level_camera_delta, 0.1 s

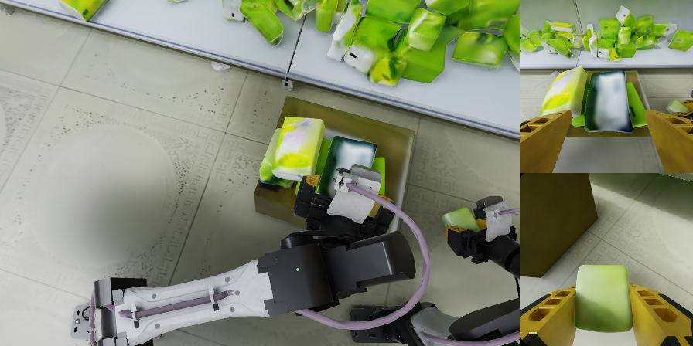R 448 796 145, -29 72 64, 93 6 35, 52. L 141 576 164, 27 51 82, 95 -3 -30, 93. Camera 891, 0 95 32, 100 0 0

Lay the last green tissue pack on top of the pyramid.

R493451516508495495459 L502486496500500498501
